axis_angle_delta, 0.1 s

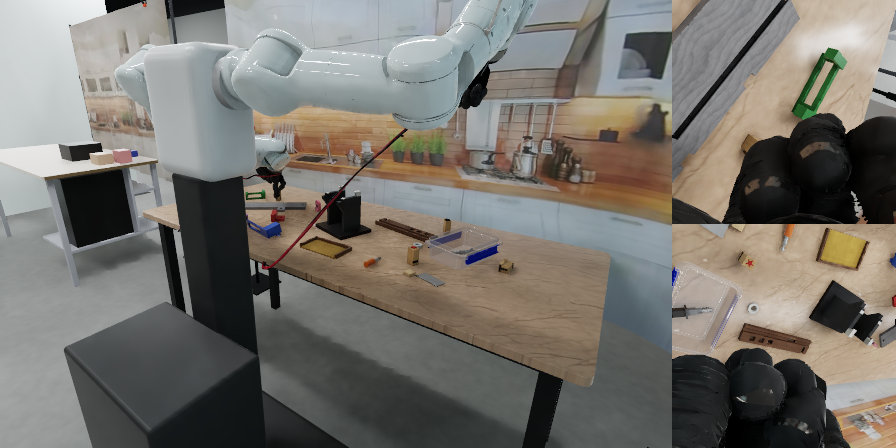R 369 -397 436, -39 69 -61, -83 4 56, 94, tips -55 -94 190, -53 -216 186, 6 -121 123, 17 -127 123, 27 -118 106. L 538 394 73, -16 34 -93, 83 55 6, 86, tips -43 92 195, -39 192 199, 3 115 136, 20 117 137, 33 114 113. Camera -528 -766 485, 75 57 -34, 60 -80 0

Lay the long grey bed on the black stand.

left position: 0.3 -0.3 -0.6; rotation: 0.55 0.16 0.82 0.5; gripper: 8.6
